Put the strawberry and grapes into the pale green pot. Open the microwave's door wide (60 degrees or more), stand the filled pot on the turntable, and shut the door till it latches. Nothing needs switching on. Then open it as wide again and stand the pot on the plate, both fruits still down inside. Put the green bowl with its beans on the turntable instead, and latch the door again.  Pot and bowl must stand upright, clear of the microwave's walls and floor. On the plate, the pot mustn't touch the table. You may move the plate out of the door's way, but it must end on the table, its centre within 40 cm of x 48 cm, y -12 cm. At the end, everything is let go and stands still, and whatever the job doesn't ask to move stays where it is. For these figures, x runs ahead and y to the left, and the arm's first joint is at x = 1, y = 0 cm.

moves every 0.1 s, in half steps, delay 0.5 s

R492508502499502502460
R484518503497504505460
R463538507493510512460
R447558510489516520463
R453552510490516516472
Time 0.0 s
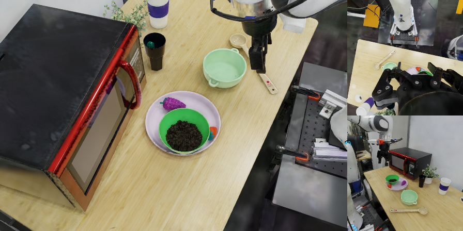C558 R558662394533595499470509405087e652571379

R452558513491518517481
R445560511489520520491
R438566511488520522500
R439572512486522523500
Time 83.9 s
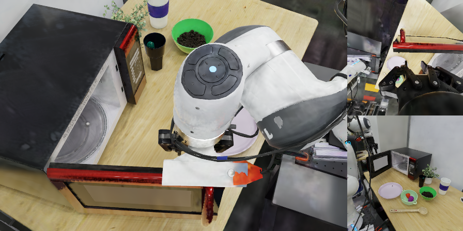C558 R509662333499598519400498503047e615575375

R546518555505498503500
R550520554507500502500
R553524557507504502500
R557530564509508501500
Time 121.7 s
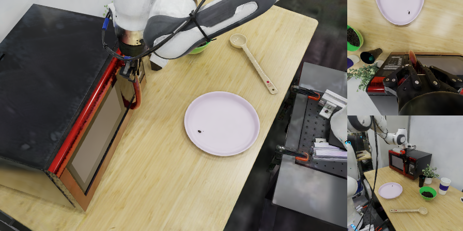C558 R472687401491600504467500406023e593586385

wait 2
R505500494500502500490
R510500493500504500490
R533500477500512500490
R554498465500522500490
R578498447500530500490
R600496432500536500490
R610496422499536498490
R610496414498536501490
R599496413499532502490
R589496414501532504490
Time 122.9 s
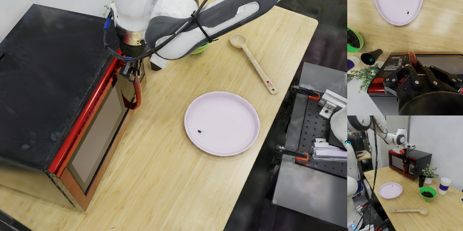C558 R474687401490599504461500408023e595585384

R565498434501522504490
R559498432502520506490
R555498429502522506490
R559498421502526506490
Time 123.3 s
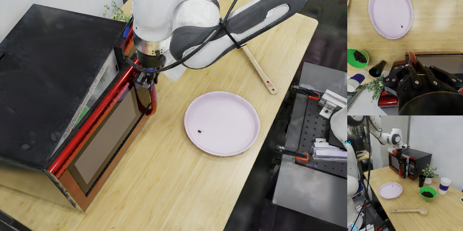C558 R488686391494600505444501417023e604579383

R547498435502520506490
R545498430502520506490
R544498424502522506490
R547498414502528506490
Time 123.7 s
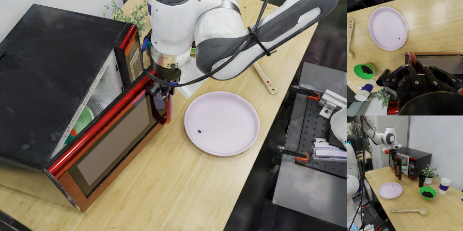C558 R497686383495600506434501425023e611576383

R537500430502522506490
R533500425502522506490
R530500422503524503490
R534500412503528503490
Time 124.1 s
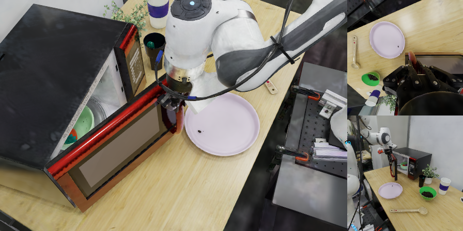C558 R505685373496600507424501435023e617574383

R524500430503520503490
R519500427503522503490
R518500423504522505490
R519500413503528503490
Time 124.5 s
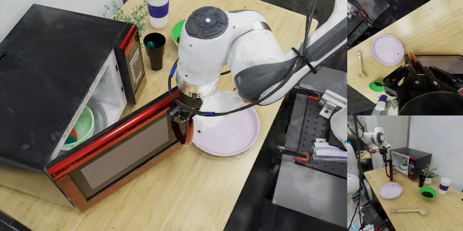C558 R511685362496600508416501446023e621573382

R512500431503522503490
R510500430505522503490
R507500427504526501490
R507500414504530499490
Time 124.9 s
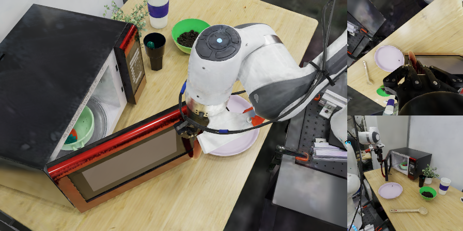C558 R516685351497600508409501458023e622572381

R504502432504524499490
R499502427504526499490
R496502420504528499490
R495502409503532497490
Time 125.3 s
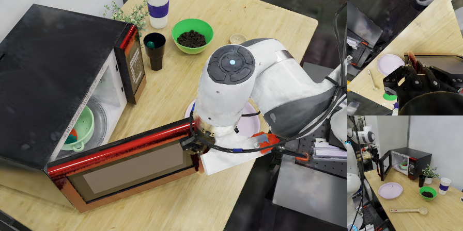C558 R518684339496600508405499469023e622573379

R494502425503526497490
R491502430503524497490
R489502438501522498490
R489502443501520498490
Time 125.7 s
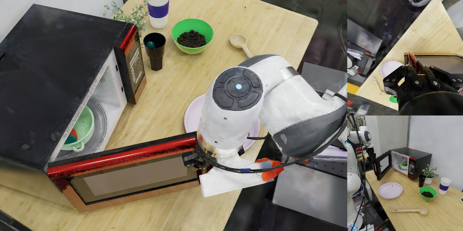C558 R520684328497600509402499481023e619574375

R490502449501518498490
R490502455501516498490
R490502461501514498490
R491502465501514498490
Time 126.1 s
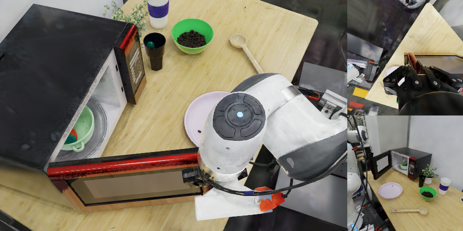C558 R519684318498600510400499493023e616575371

R492502467501512498490
R491502469501512498490
R491502471501512498490
R492502473501510498490
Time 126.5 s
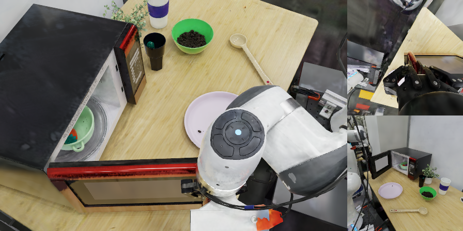C558 R519684312499600510400499500023e613577369

R494502479501508498490
R493502485501506498490
R495502489
R495502491
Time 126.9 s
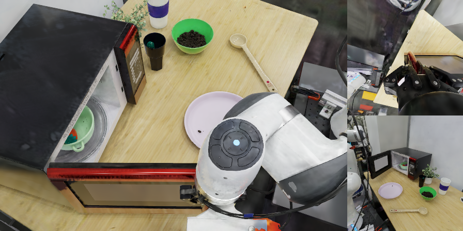C558 R518684309499600510400499503023e612578367

R495502491
R495502491
R496502493
R496502495
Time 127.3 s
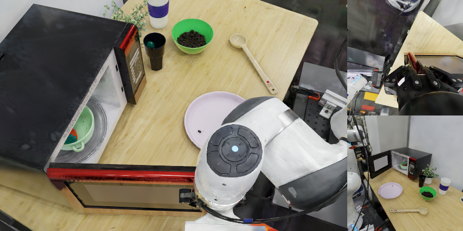C558 R518684308500599510400499505023e611578366

R498502499
R498502501
R497502503
R499502504
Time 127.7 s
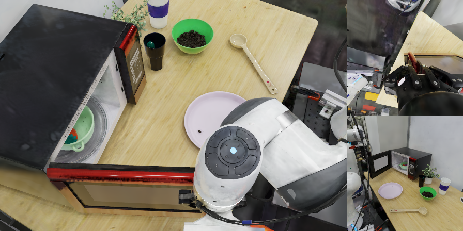C558 R518684307501599510400500506023e611579366

R499502504
R499502504
R499502504
R499502504
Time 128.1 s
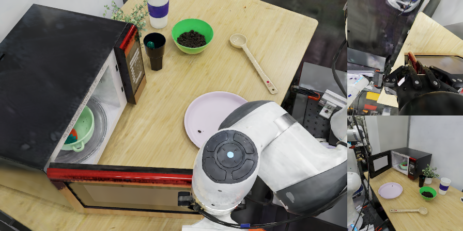C558 R518684306501599510400500507023e610579365

R499502504
R499502504
R499502504
R499502504
R499502504
R499502504
R499502504500500500527
R499500504500500500527
R499500504500500500526
R502498499500498500518
R505484494498498501509
R504470493
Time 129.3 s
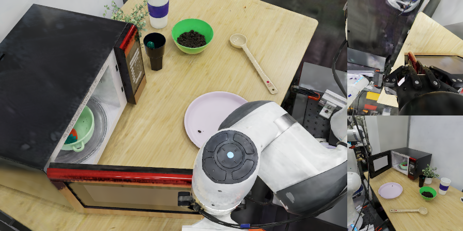C558 R518684306501599511400500507023e610579365

R504434493
R505400494
R502376508501498502500
R503368522501496502500
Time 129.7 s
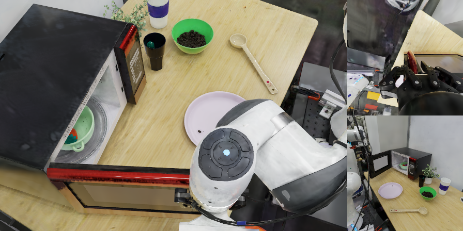C558 R517684308501599511400501508050e610579365

R496396549504494501500
R489426572507492502500
R484454582507492502500
R480476590509490503500
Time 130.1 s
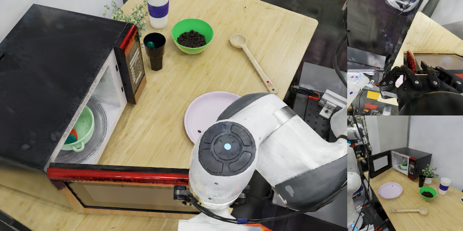C558 R516678308501599511400500508050e611579366

R483486595509490503500
R487490600511488503500
R495490579507490504500
R492494578508490506488
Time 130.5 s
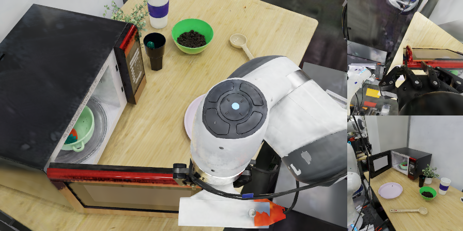C558 R515663314500599512400500505050e615576369

R489496581511488507488
R481500589511486509491
R486500569509488508500
R480506571509488510500
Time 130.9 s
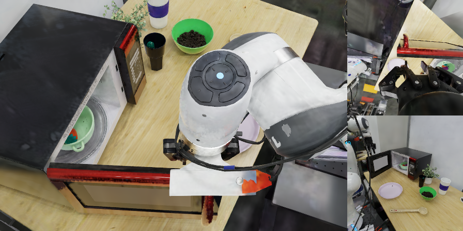C558 R511662329499599517400499500050e616575373

R476512572512486513500
R470518580515484514500
R478514565512486511500
R476516566512484511500
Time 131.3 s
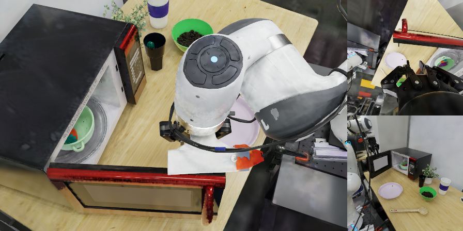C558 R508663340497597522400498495037e617574375

R471516570514484512500
R467520577517482516500
R475516562514484512500
R473520561514484512500
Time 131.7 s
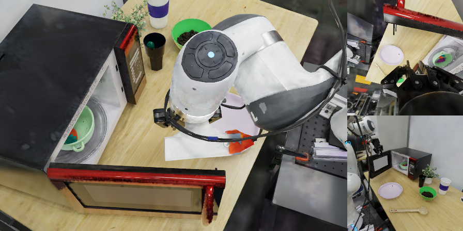C558 R504666351492595529401495489037e617574376

R466522561514482512500
R459528569517480514500
R466524552512484511500
R457532545514486510500
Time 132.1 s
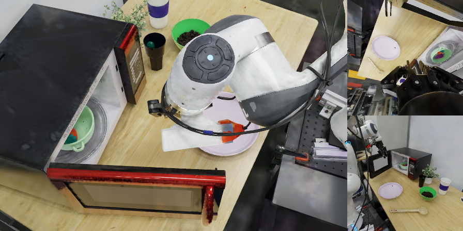C558 R499670362485592536402491482038e617574377

R447540537516484510500
R436548538518484511500
R426560533519484513500
R420564527519486513500
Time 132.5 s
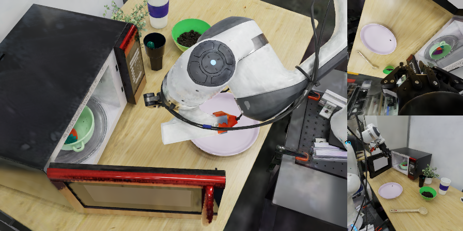C558 R494674372478588542404488475038e615575378

R416564520519488513500
R427546508514490512500
R420544506514490512500
R414546507514490512500
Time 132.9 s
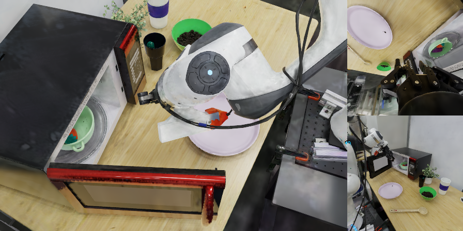C558 R488680378472583548407488466038e611577377

R407550510515490514500
R422542505512492511500
R417542502509494510500
R410542500507494510500e432558490
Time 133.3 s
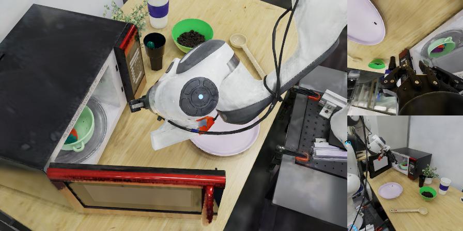C558 R480689382466577553409488459038e602581374

R402540501507494510500e429564493
R395544499503494510500
R393546497500496506500
R396544494498496507500
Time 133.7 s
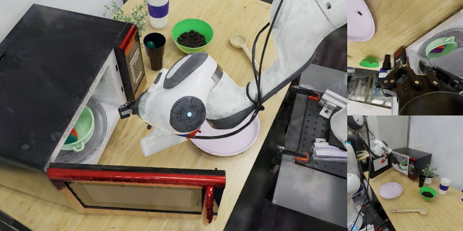C558 R472695384462573557411489455038e595587371

R419532489497496505500
R429528488
R437522486
R440520487
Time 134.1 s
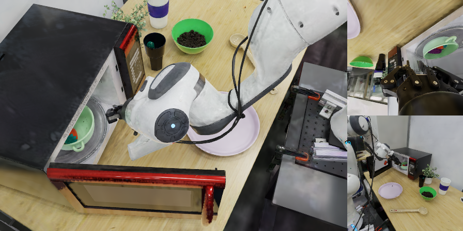C558 R460701386459569560412488453038e586595369

R445520490
R453518489
R459518490
R464516490
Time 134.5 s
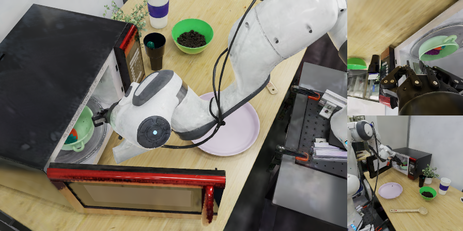C558 R451706387458568560413487453038e579603368

R465514490
R468512491
R470512492
R475510493
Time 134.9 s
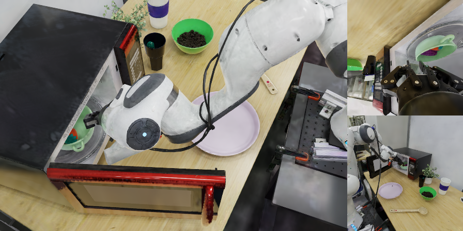C558 R445708387457568560413487452038e576607368

R481508491
R485506492
R489504491
R491504492
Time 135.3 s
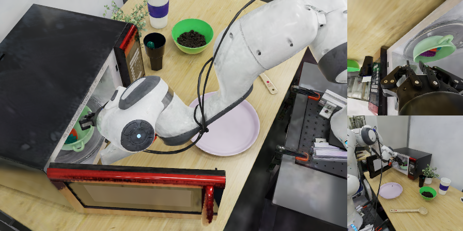C558 R442709387457568559413487452038e574610368

R492502494
R495502497
hold
hold
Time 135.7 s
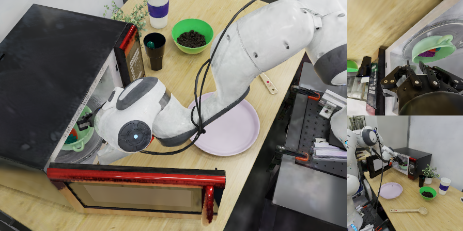C558 R441710386456568559414486452038e573612368

hold
hold
hold
hold
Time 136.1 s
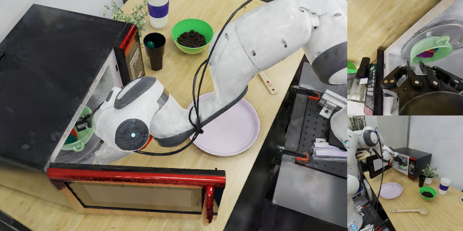C558 R440710386456569558414486452038e572612369

R498506507
R493514512
R483532526
R472546540
R465554544
R459556544
R464538526
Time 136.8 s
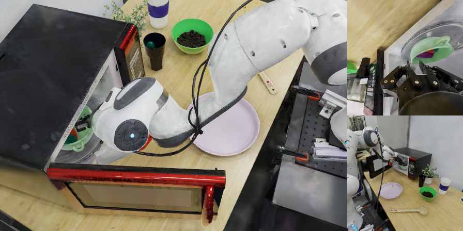C558 R440711386457569558413486452038e571614369

R469526514
R474514504
R480506498
R484502496
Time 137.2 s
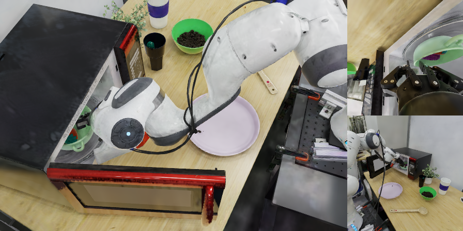C558 R438717392459569559412488453038e569618371

R489502497
R491500497
R491502499499496502462
R491502499499496502462
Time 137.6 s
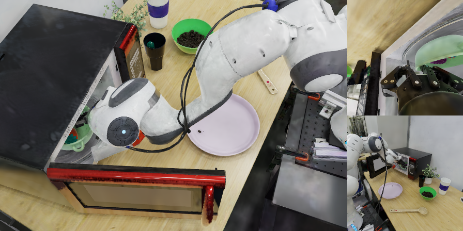C558 R435721395459569559412488453038e567623372

R492502500499496502466
R494500502500498500475
R496500501500498500484
R498500501500500500491
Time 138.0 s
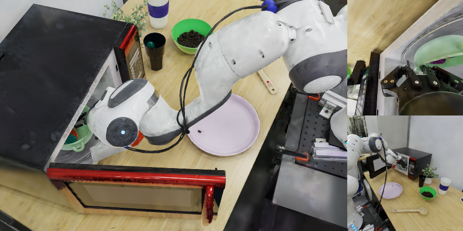C558 R435721395458569559413487453035e566623372

R500500500500500500491
R500500500500500500491
hold
hold
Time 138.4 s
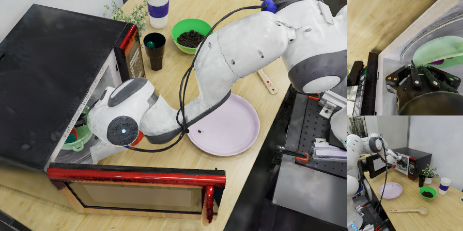C558 R434721395457569558413486452009e566624373

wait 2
R503492497
R507484496
R513468494
R520454490
R524446489
R528446489
R533458492
R534472496
R533482498
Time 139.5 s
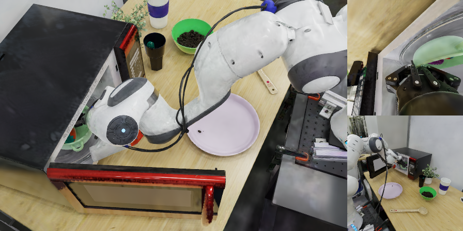C558 R433720395456569558414486452009e566623373

R532486501
R529486499
R529484499
R527486500
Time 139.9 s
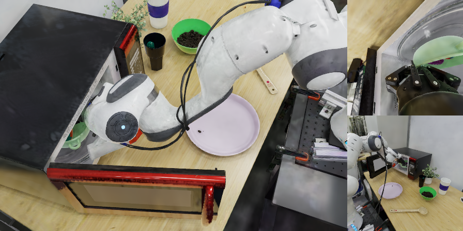C558 R433715393455569557414485451009e567621372

R523492501
R518498503
R509504503
R503506503
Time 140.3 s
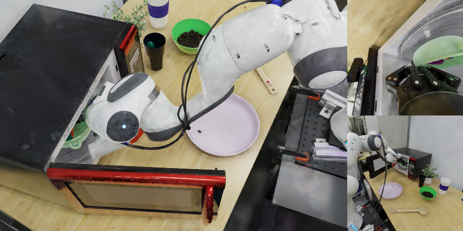C558 R434714393455569557414485451009e568619372

R497504503
R494502502
R492500500
R492500500
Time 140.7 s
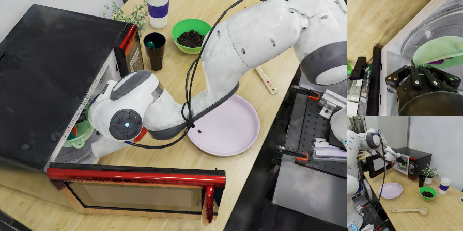C558 R437713393457569558413487452009e570616372

R492500500
R492500500
R492500500
R494500500
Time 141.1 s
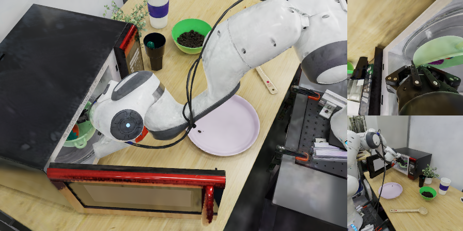C558 R438713393457570558413487452009e570616372

R494500500
R494502500
R494502500
R496504499
R496504501
R498504501
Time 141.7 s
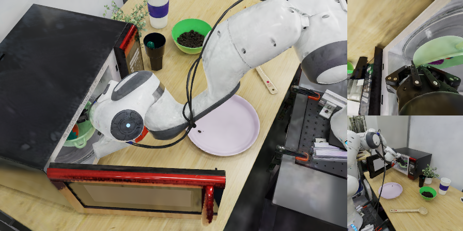C558 R437713393457569558413487452009e570616372

hold
hold
hold
hold
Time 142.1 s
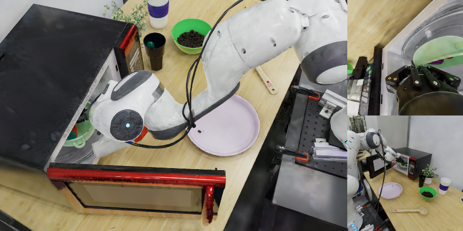C558 R437713393457569558413486452009e570616372

hold
R508498498
R514496498
R536490493500496500491
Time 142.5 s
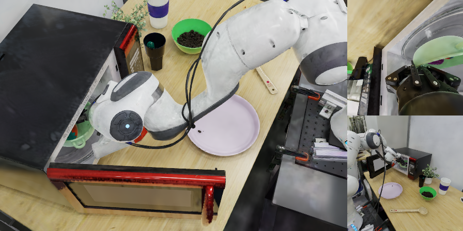C558 R437713393457569558413486452009e570616372

R557484489500492500491
R587482484498488499491
R611476480495486497491
R609476485495488497491
R620478488494490495491
R628484488493490496491
R634490488493490496491
